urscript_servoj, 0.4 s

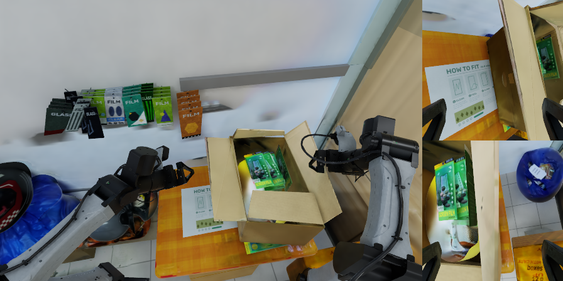R joints -20 89 110 -86 -18 -17, 320 -374 317, 48 16 -87, 5 -99 -15, 98. L joints -30 69 67 -37 10 -42, 295 106 272, 57 -53 -62, -9 -79 60, 98. Camera -91 -9 873, 68 2 -74, 3 -100 1
servoj([-0.3548, 1.5590, 1.9217, -1.5069, -0.3174, -0.2951]) # right
rq_move(0) # right
servoj([-0.5271, 1.1976, 1.1736, -0.6544, 0.1751, -0.7360]) # left
rq_move(0) # left

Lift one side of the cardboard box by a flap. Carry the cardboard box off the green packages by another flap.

servoj([-0.3788, 1.6090, 1.9986, -1.5173, -0.3925, -0.3234]) # right
servoj([-0.6460, 1.2228, 1.0434, -0.3696, 0.1248, -0.9050]) # left
